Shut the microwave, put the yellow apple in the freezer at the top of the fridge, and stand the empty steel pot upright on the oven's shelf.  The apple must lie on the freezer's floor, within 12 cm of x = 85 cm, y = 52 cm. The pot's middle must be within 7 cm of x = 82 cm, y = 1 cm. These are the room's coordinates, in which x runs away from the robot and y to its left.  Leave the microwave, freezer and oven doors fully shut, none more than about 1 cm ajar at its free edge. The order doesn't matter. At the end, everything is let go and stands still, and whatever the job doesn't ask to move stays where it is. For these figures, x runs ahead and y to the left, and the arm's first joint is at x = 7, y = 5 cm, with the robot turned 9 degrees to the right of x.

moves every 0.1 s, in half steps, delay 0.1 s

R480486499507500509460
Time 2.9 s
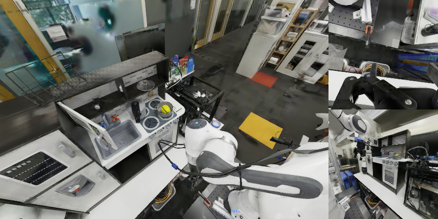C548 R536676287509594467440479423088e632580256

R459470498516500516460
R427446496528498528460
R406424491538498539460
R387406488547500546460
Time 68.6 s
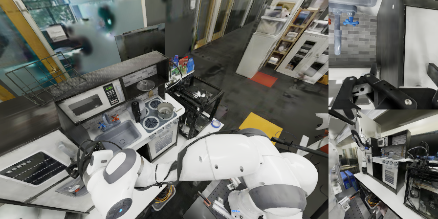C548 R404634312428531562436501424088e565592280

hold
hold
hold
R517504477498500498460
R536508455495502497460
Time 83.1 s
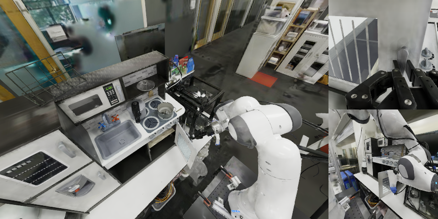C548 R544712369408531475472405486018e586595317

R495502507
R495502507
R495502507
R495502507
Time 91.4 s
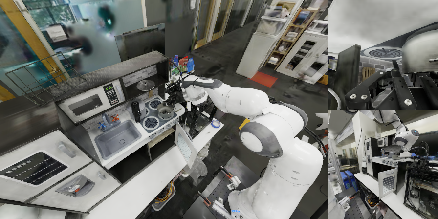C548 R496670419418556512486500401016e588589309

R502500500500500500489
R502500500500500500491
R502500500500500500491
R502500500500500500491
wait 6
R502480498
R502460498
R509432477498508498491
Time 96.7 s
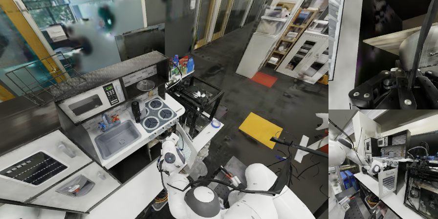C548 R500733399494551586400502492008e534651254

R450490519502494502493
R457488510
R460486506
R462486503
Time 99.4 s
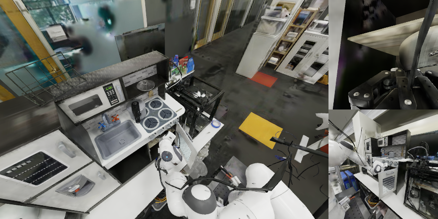C548 R494733402492550586401501490008e533656257

hold
hold
hold
R500500500500500500521
R500500500500500500521
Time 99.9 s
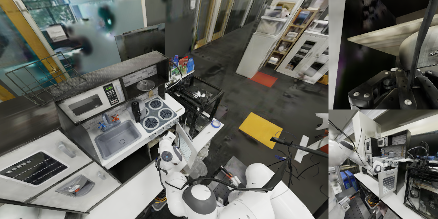C548 R494734402492550586401501490008e533656257

R500500500500500500520
R500502498500500500511
hold
hold
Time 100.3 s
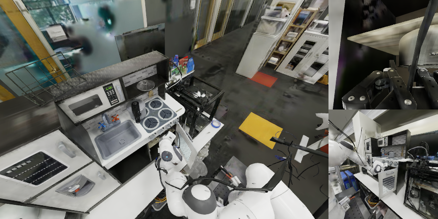C548 R494733402492549587401501490029e533656257

hold
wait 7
R504492485
R504482473
R507464447
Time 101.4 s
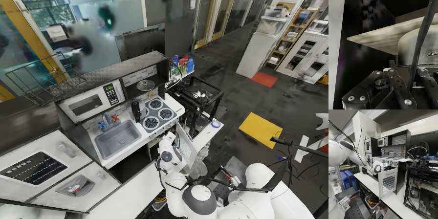C548 R494733402491549587401500490029e533656255

R512444428
R520428396496502499500
R527420373492502499500
R532420356486504500500
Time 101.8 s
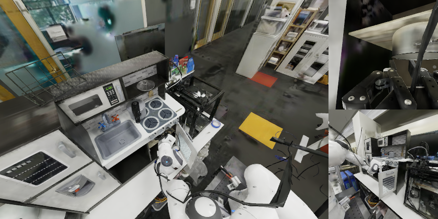C548 R492726392490548587401501488029e537654245

R537422349484504500500
R542432365484506500500
R544442383486508502500
R543460415488508502500
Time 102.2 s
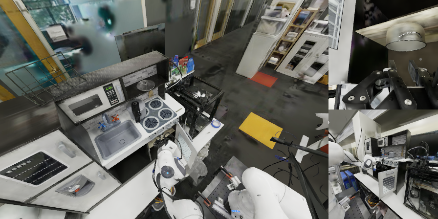C548 R492716373489551585401501487029e547647226

R540470442492508501500
R535484473494508501500
R529492494496508499500
R525498505498506498500
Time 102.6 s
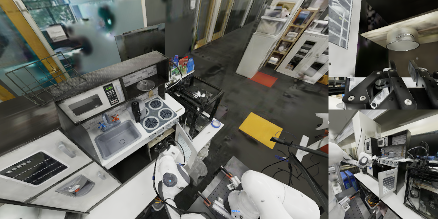C548 R495710360489555583401500487029e557644215

R521498507498506498500
R519498505
R517498506
R515500504
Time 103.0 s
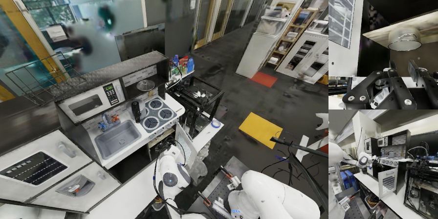C548 R496710361491555583401500489029e557643215

R510502501
R504502499
hold
hold
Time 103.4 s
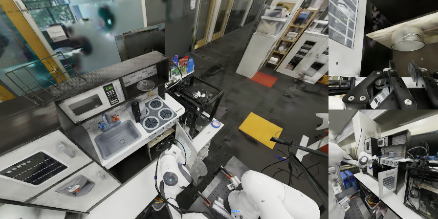C548 R498710361492556583400501490029e557642215

hold
hold
hold
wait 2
R498472498495492495471
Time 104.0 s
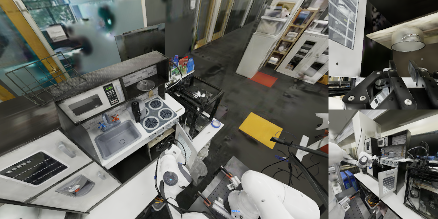C548 R498710361492556582400500490029e557640215

R499446494488486488471
R500398488477474477474
R505366477463466469484
R522354467451458466493
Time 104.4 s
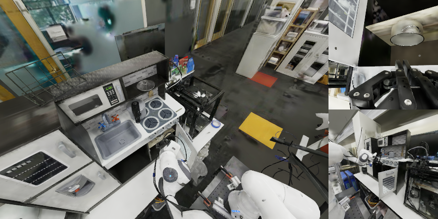C548 R497699363492558581402508484004e559633217

R537360459441450466500
R577402461433446471500
R608442465430442479500
R639494470430444490500
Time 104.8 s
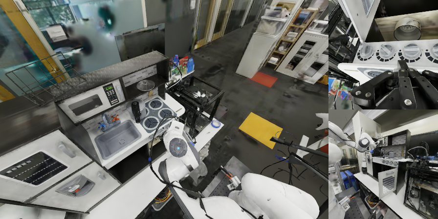C548 R505674361489576564409518463000e574608222

R656530472433446497500
R654552478439454515500
R645556484448460530500
R612556490459474552500e602440577
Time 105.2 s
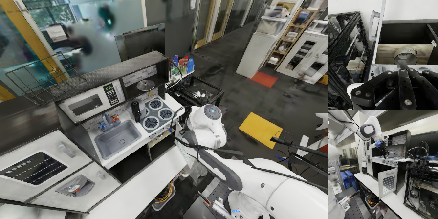C548 R532675361479593531419502441000e593588235

R582552497469486567500e589452576
R559550500476496576500
R549548503481502577500
R546548508485504577500
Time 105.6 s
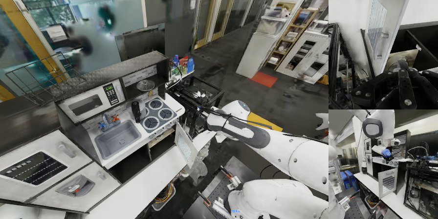C548 R549684362449585512427466441000e605580248

R546550514485508579500
R525580505491506562500
R508612497496504545500
R488636486501502524500
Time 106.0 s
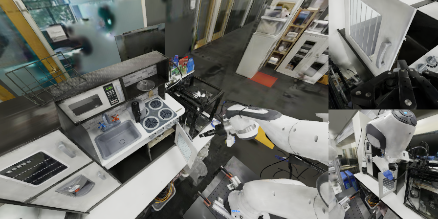C548 R558694362423564508442437449000e611577265

R473648478504500514500
R444628463505500507500
R419610453506502503500
R386576439506502499500
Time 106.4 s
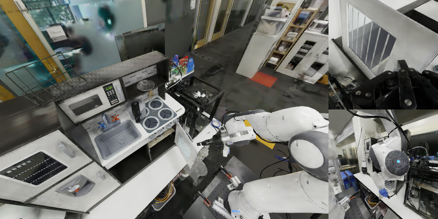C548 R555715356418556507448430451000e609577287

R369550430508502497500
R354524440507504495500
R348508451507506495500
R343498478507508495500
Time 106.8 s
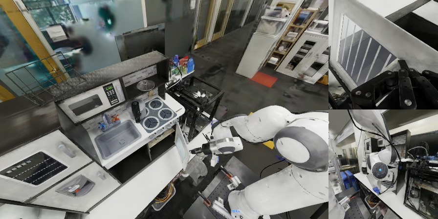C548 R535724346417556509448430452000e603580296

R338496498507508495500
R338498523508508497500
R336502537506510497500
R338508557506510497500
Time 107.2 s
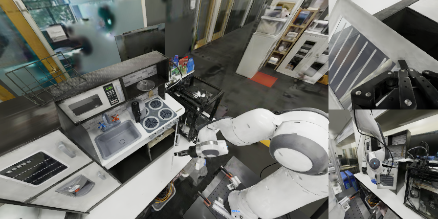C548 R512723344418556512446431453000e595582297

R342512569503510495500
R355514577503510495500e425558567
R368514581503510495500e428558561
R397514569503508495500
